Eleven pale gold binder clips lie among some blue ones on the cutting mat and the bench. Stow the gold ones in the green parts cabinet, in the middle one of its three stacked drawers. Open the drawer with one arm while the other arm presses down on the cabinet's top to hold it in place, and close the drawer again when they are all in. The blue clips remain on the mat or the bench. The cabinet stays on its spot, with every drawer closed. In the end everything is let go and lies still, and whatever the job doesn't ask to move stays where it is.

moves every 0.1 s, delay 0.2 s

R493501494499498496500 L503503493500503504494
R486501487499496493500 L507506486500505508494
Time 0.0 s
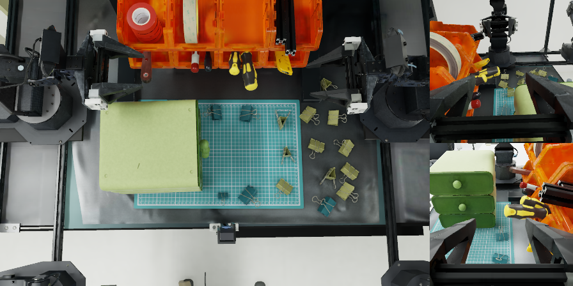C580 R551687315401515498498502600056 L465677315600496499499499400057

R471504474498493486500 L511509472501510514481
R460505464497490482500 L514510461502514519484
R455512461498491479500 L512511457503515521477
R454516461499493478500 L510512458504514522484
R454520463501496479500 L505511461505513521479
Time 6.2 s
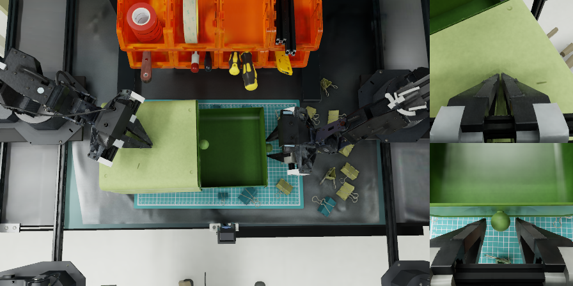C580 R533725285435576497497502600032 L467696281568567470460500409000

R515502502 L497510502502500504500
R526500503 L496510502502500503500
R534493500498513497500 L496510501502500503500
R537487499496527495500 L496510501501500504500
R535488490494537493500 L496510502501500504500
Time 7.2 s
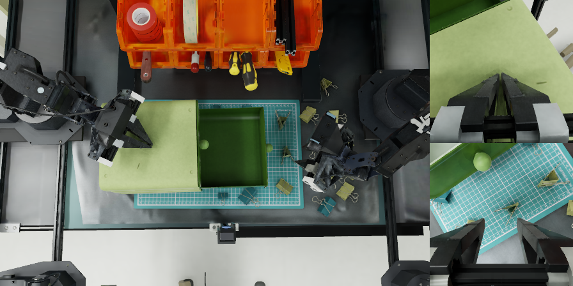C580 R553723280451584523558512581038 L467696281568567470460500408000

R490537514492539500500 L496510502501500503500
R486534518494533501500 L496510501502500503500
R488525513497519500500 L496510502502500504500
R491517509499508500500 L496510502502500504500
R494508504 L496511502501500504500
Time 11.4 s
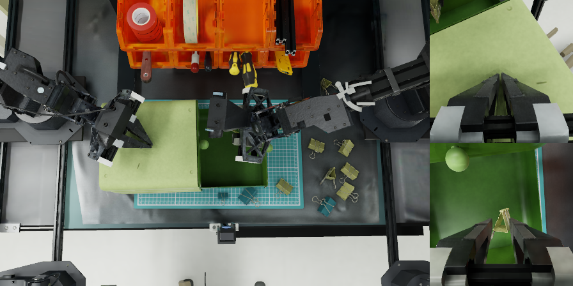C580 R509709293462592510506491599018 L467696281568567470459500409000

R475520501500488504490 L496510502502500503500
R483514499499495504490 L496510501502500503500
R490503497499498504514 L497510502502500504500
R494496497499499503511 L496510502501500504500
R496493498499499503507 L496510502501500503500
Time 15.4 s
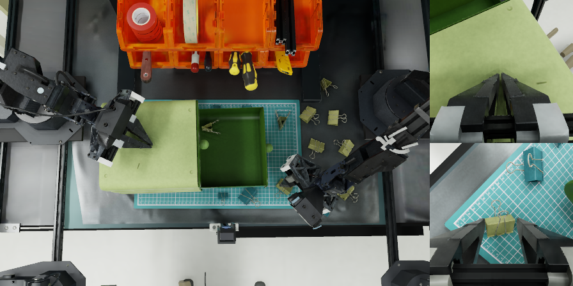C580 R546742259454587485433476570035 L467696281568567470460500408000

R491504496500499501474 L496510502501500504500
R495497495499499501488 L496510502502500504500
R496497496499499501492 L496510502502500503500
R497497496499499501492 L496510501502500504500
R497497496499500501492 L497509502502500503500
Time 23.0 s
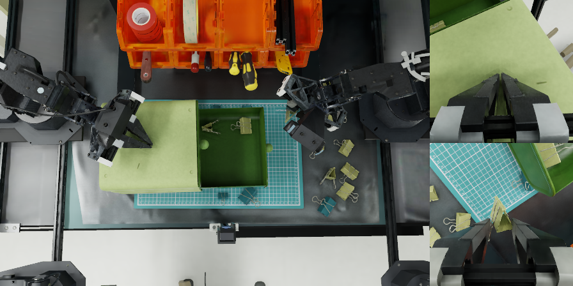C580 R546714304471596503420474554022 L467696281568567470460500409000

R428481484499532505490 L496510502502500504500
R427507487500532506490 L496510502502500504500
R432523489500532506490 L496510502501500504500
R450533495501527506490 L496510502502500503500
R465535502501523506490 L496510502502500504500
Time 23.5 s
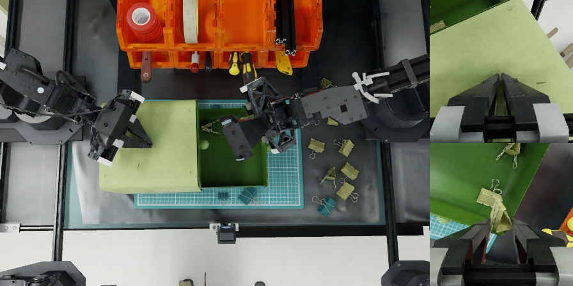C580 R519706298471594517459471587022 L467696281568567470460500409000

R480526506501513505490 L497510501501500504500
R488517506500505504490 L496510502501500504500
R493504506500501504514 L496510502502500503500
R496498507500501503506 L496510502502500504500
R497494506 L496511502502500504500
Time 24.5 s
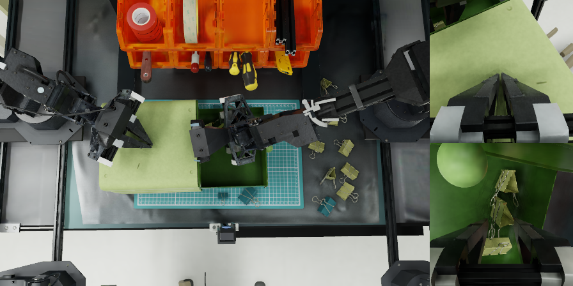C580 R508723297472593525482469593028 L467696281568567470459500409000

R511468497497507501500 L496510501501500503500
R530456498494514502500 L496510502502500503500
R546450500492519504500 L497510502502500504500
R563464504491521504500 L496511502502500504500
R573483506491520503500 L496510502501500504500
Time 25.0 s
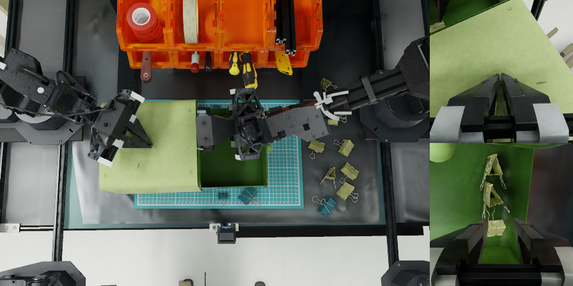C580 R514713299475593526496472596028 L467696281568567470460500409000

R574509508492520503506 L496510502501500504500
R572527508492520503506 L496510502502500503500
R567542507493519503506 L496510502502500504500
R562549507493519504500 L496510501502500504500
R558554507494519504500 L496510502501500503500
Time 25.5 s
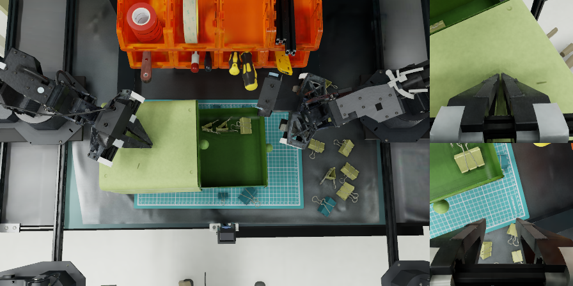C580 R544711303476595522533487593034 L467696281568567470459500409000

R556554507495518505500 L496510502501500504500
R544550507496516504500 L497510501501500504500
R533546508497514504500 L496510502502500503500
R516536508500508501500 L496510501502500503500
R505529506 L496510501502500504500
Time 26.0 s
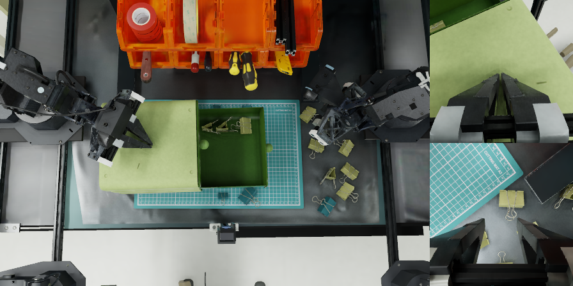C580 R567732307474594520563501578036 L467696281568567470459500409000

R500518503502498498500 L497510502501500504500
R501511502501498498500 L497510502501500504500
R503507503502499497500 L496510502501500504500
R504506503502500497500 L496510501502500503500
R504506502502499497500 L497510502502500503500
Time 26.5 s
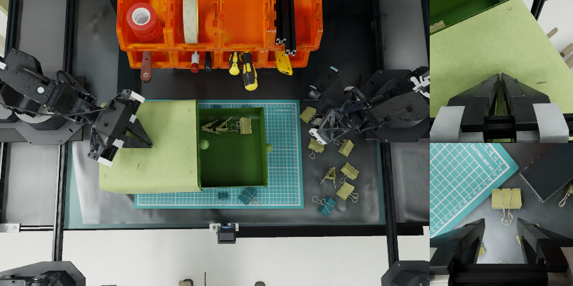C580 R568740308472594520566504575036 L467696281568567470459500409000

R504506502502499497500 L496510501502500504500
R503504502 L497510502501500504500
R502502501 L496510501501500504500
L496510501502500504500
L496510502502500504500
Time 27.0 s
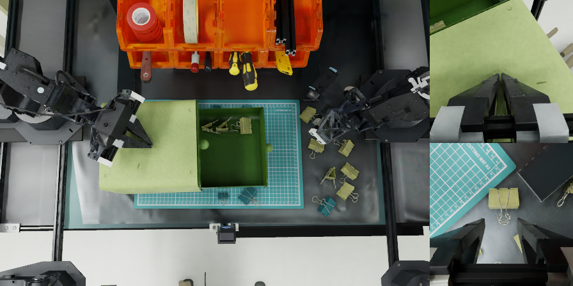C580 R569741309473594521566502575036 L467696281568567470459500409000

L496510502502500504500
L497510502501500504500
L496510501501500504500
L496510502502500504500
R498511503500500500495 L496510502502500503500
R497522506500499500495 L496510502502500504500
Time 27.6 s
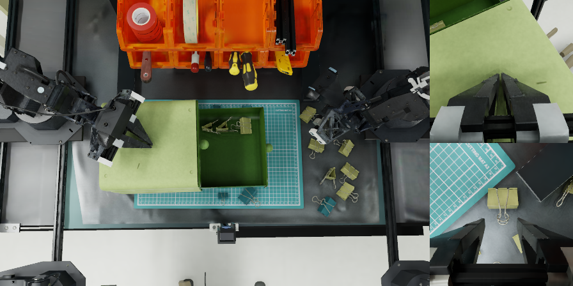C580 R569741309474594521566501575036 L467696281568567470459500409000

R497518506500501500472 L496510502502500504500
R498508503500501500475 L496510502502500504500
R499501501499501501488 L496511502502499504500
R500501501499501501491 L497510502502500503500
R500501500499501500491 L496510502502500503500
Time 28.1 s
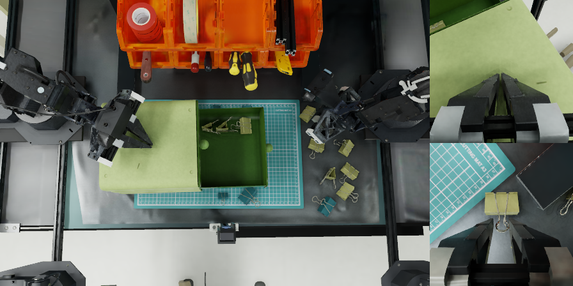C580 R568746310474594522564500576016 L467696281568567470460500409000

R501501501500502500491 L496510502501500504500
R499485497500500500490 L496510501501500504500
R499469494500498500490 L496510502502500504500
R483447486500493501490 L496510502502500504500
R469432478499490502490 L496510502501500503500
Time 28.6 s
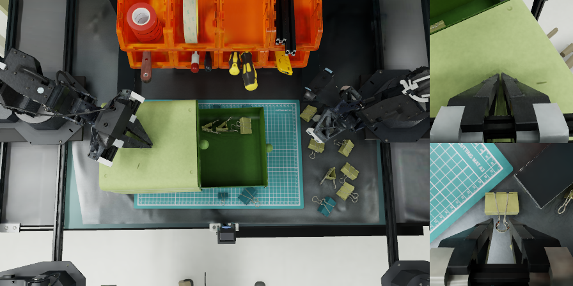C580 R569744310475594522565500576016 L467696281568567470460500408000

R460426475499488503490 L496510502502500504500
R457424475499488503490 L496510501502500504500
R451428475499488503490 L496510502502500504500
R446432475499488503490 L496510502502500504500
R435446473499488503490 L497510502502500504500
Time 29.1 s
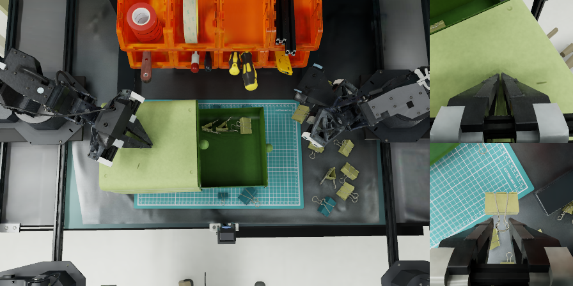C580 R556717303472594518552499586016 L467696281568567470460500408000

R427459472499488503490 L496510502502500504500
R422482472499488503490 L496510502501500504500
R421498472499488504490 L497509501501500503500
R425513472499488504490 L496510502502500504500
R428521474498488505490 L497510501502500503500
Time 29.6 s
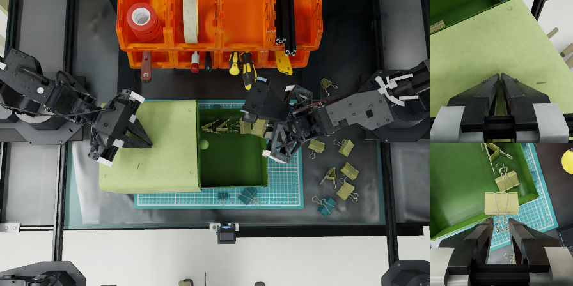C580 R527704291469594513534499594016 L467696281568567470460500408000

R441524478498489505490 L496510502501500503500
R451525484498491505490 L496510502502500504500
R467518490498495505490 L496511502502500504500
R477510495498498505490 L497510501501500504500
R486497498498499505514 L496510502501500504500
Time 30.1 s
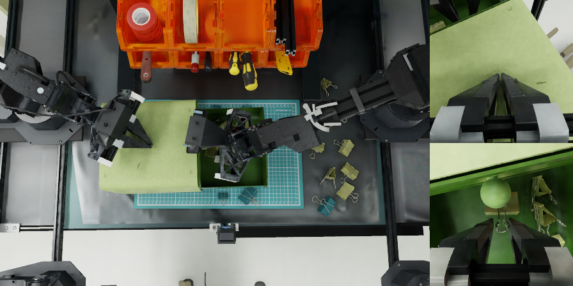C580 R503720283467594508519499598016 L467696281568567470460500409000

R490488498498499505508 L496510502502500504500
R492484498498499505500 L497510501502500503500
R493483497499499505500 L496510502502500504500
R494484497499499504500 L496510502501500504500
R494484497498499504500 L496510502501500504500
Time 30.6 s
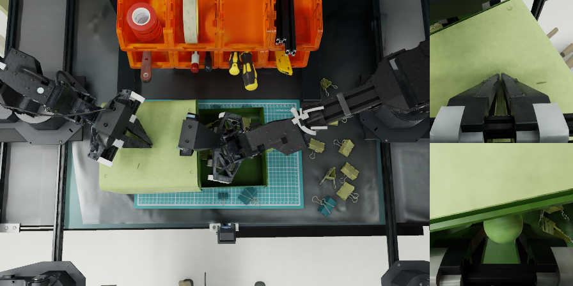C580 R499725283466594507518499598023 L467696281568567470460500409000

R496486498498499504500 L496510501501500504500
R506476499499495503500 L496510501502500504500
R517467500499490502500 L496510502502500503500
R542462503499479500500 L497510502502500503500
R561464506500471499500 L496510502502500504500
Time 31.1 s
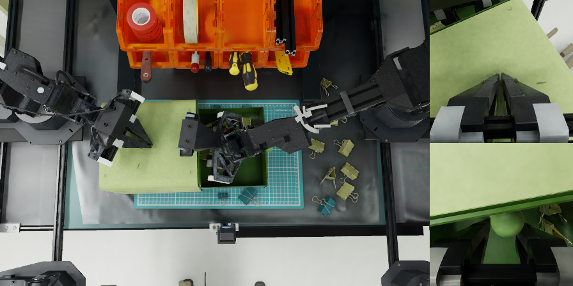C580 R499720282463593504513501599023 L467696281568567470460500409000

R574470507499468498504 L496510502501500504500
R578479509499468498500 L496510502502500504500
R580504509500467497508 L497510502502500503500
R580523509500467497506 L496510501502500503500
R576543508500467496507 L496511502502500504500
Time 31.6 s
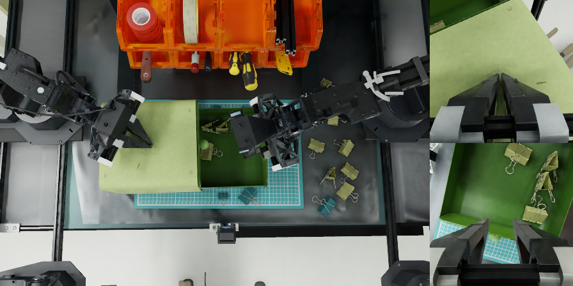C580 R526705284464593487465500594028 L467696281568567470460500409000

R571552507500468496500 L497510502501500504500
R566560507500468496500 L496509502501500503500
R563563506500468495500 L496510502502500504500
R552560504500471495500 L496510502502500504500
R542555501500473495500 L497509501501500503500
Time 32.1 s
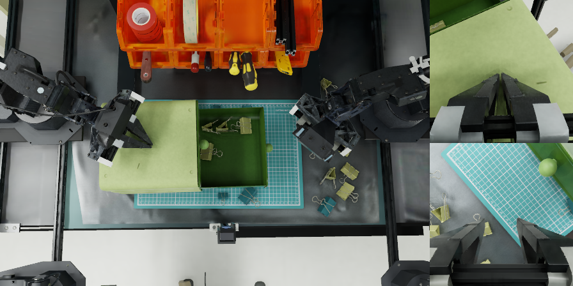C580 R557721288476593472420497560036 L467696281568567470460500409000

R525545498499485495500 L496510502501500504500
R513538495499496494500 L496510501502500504500
R508526496500501494500 L496510502502500504500
R508516498500501495500 L496510501502500504500
R510512498500500495500 L496510502501500504500
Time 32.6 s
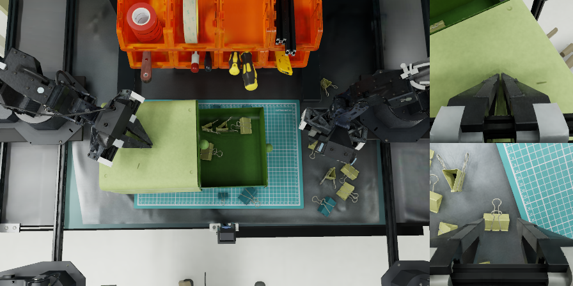C580 R567738288485593467406497535036 L467696281568567470460500409000

R511511498500499495500 L497510502502500504500
R511510498500499494500 L497510501502500503500
R511510498500499495500 L496510502502500504500
R508508499500500496500 L496510502502500504500
R505504499 L497510502501500504500
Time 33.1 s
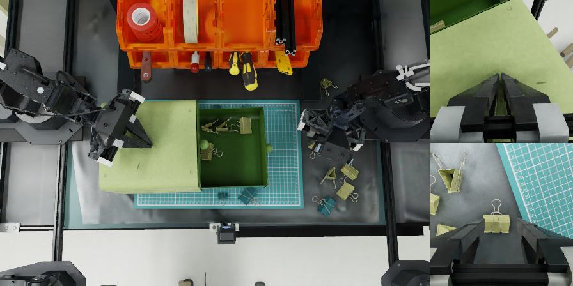C580 R568740288486593467407499535036 L467696281568567470460500409000

R503502500 L496510501501500504500
L496510502501500504500
L496510502502500503500
L496510502502500504500
L497510501501500504500
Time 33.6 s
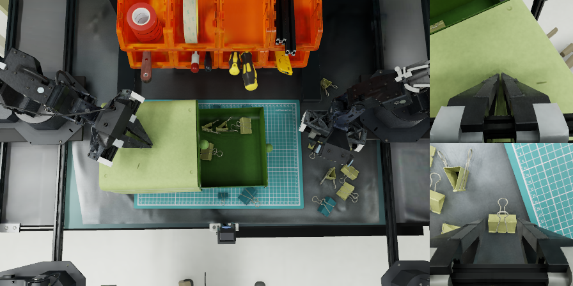C580 R569741287489594467406501535036 L467696281568567470459500409000

L496510502501500504500
L496510502502500503500
R497512497500502500495 L496510501502500504500
R494523493500505500495 L496510501502500504500
R495518494500504500472 L496510502502500503500
R497508497500501501474 L497510502501500504500
R499502500500500501488 L497510502502500504500
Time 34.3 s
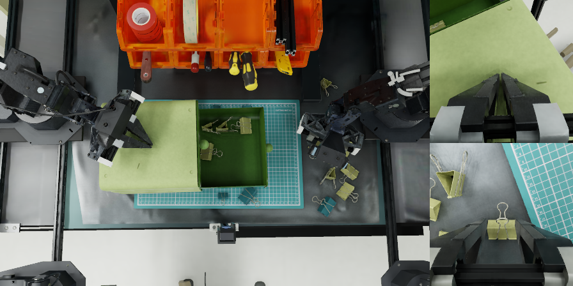C580 R569746286488594467408502539025 L467696281568567470460500409000

R499501500501500500492 L496510502501500504500
R500502501501499500492 L496510502501500504500
R500501501500499500492 L496510502502500504500
R497487503500502500490 L496510502502500504500
R496473506501505500490 L496510501502500504500
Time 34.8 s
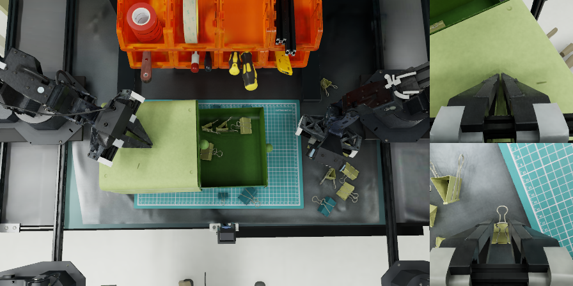C580 R568747285487594467408501539014 L467696281568567470459500409000

R479452504501514500490 L497510502502499503500
R462438503501521501490 L496510502502499503500
R453431503502525502490 L496509502501500504500
R451429503503525502490 L497510502501500504500
R447429503502525502490 L497510502501500504500
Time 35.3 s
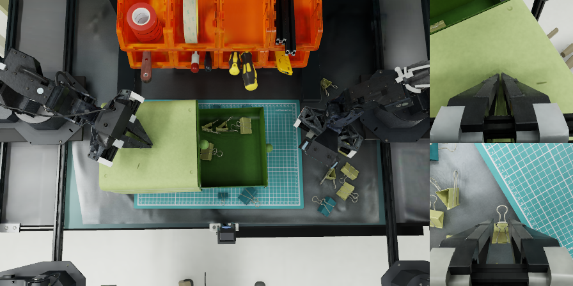C580 R562732286486595472417504556015 L467696281568567470460500408000

R445431503502525502490 L497509502502500503500
R438441504502525502490 L496510502502500504500
R432448504502526502490 L496510502501500504500
R425470504501526501490 L496510502502500504500
R421487505501526501490 L497509502502500503500
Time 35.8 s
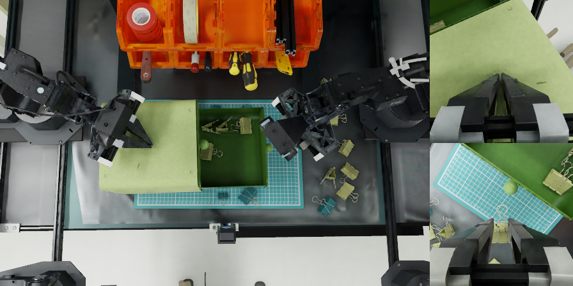C580 R539706287478596483446503584015 L467696281568567470460500408000

R427510505501527501490 L496510502502500504500
R433523505501527502490 L496510502502500504500
R452530504501523502490 L496510502502500504500
R468531504501518503490 L496510502502500504500
R481521503500510504490 L497510502502500504500
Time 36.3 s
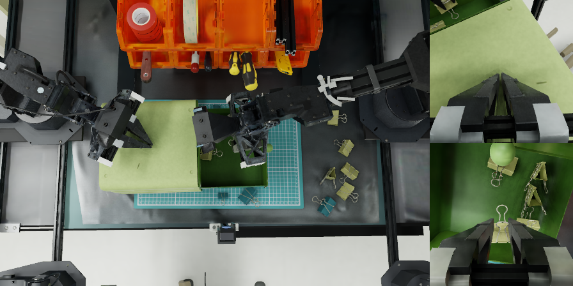C580 R511712287478597494483502599015 L467696281568567470460500409000

R488512502500504505490 L496510502502500504500
R494503503500502504514 L497510502502500504500
R496495503500501504509 L497510502502500504500
R496491502500501503506 L497510502501500503500
R496490502500501503500 L496510501501500503500
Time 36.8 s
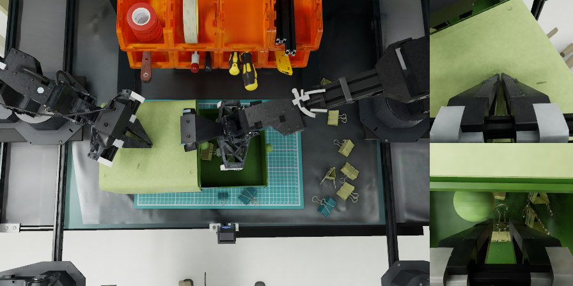C580 R505724288478597498496501600020 L467696281568567470460500409000

R496489502500501503500 L496510501502500504500
R496488502499501503500 L497510502502500503500
R503475499499496503500 L497510502502500503500
R510461495499491502500 L497510502502500504500
R532451491499481502500 L496510502502500504500
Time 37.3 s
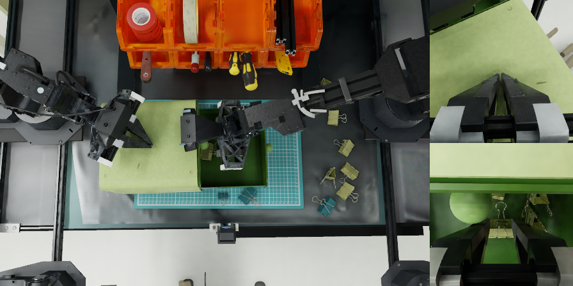C580 R505724288478598498496501600024 L467696281568567470460500409000

R551448485499473501500 L496510502501500504500
R570464481500469500506 L496510502501500504500
R579482479500469499506 L496510502502500503500
R582508481501469498510 L496510502502500504500
R579525483501469497507 L497510501501500504500
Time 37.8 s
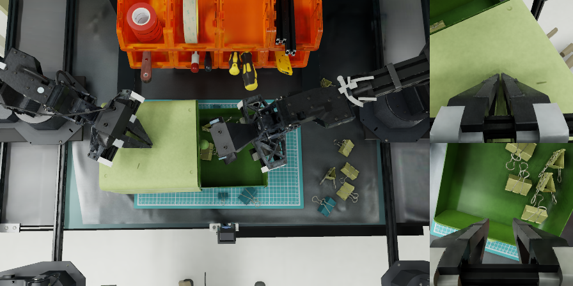C580 R524707283479597491462501593027 L467696281568567470460500409000

R575538485501469497509 L497509502501500503500
R573545485501468498506 L496510502502500504500
R570547486501469498500 L496510502502500504500
R569548486502469498500 L496510501502500503500
R558545488502470498500 L497510502501500504500
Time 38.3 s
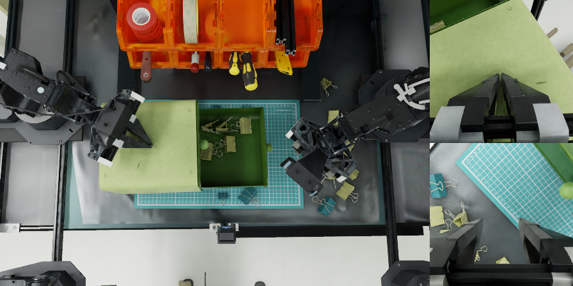C580 R557719275488598484423501564040 L467696281568567470460500409000

R549543490502472498500 L496510502502500504500
R528537494501483498500 L496510502502500503500
R513532496501493498500 L496510501502500504500
R504522499 L496510502501500504500
R503513501 L496510502501500504500
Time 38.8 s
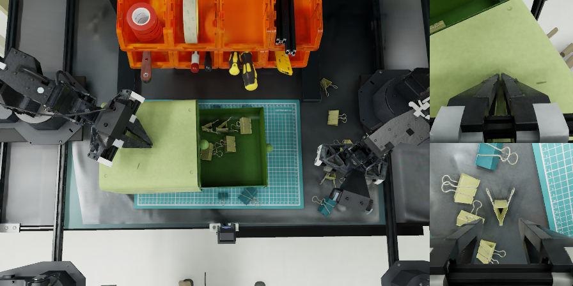C580 R577736270494598482405500530040 L467696281568567470459500409000

R504507501 L496510502502500504500
R505507502501499497500 L496510501502500504500
R505506501 L496510501502500504500
R504505502 L496510502501500503500
R502503501 L497510502501500504500
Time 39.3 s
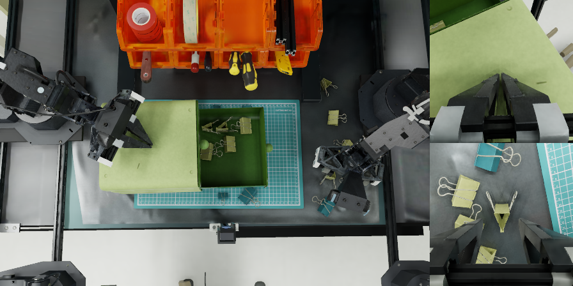C580 R578739269495598482405501530040 L467696281568567470459500409000

L497510502501499504500
L496510502502500503500
L496510502502500503500
L497509502502500503500
L497510502501500504500
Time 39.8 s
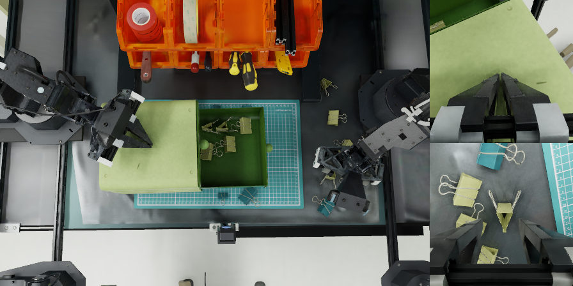C580 R578740270497598483404502530040 L467696281568567470460500409000

L496510501501500504500
L496510502502500504500
L497509502502500503500
L496510501502500504500
L496510502502500504500
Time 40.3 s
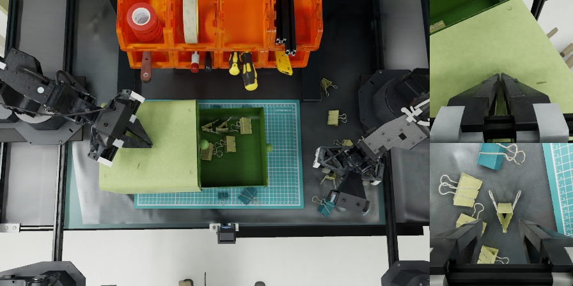C580 R578740270497598483404502530040 L467696281568567470459500409000

R496510499500500501495 L496510502501500504500
R492522498501500500495 L496510502501500504500
R494518499500500500468 L497510501502500504500
R497508500500501500470 L496510501502500504500
R498502501500501500484 L496510502502500503500
R499501501500501500489 L496510502502500503500
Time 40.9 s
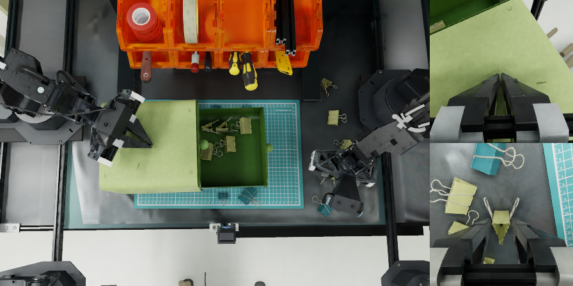C580 R577745269497598483404502528021 L467696281568567470459500409000

R499501501500501500489 L497510501501500504500
R499501501500501500489 L497510502501500504500
R496486503500503500490 L496510502501499504500
R494472505500505500490 L496510502502500503500
R475452507500514502490 L497510502502500503500
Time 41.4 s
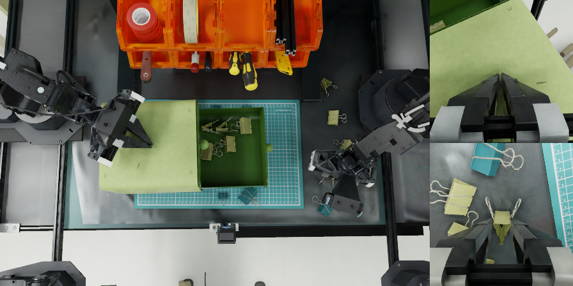C580 R577745269497598483404502529018 L467696281568567470459500409000

R457441507499520503490 L496510502502500504500
R445436509499523504490 L497510501502500503500
R440435510500524504490 L497510502502500503500
R438437511500524503490 L496510502502500504500
R437440512500524503490 L497510502501500504500
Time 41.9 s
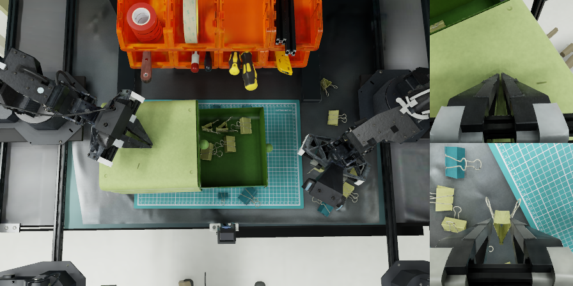C580 R563726273492599485414501551018 L467696281568567470460500409000

R434444515500524503490 L496510501501500504500
R431446516501523503490 L496510502502500504500
R431461520501524503490 L496510501502500504500
R433473524501524504490 L496510501501500503500
R447501525501524504490 L496510502501500503500
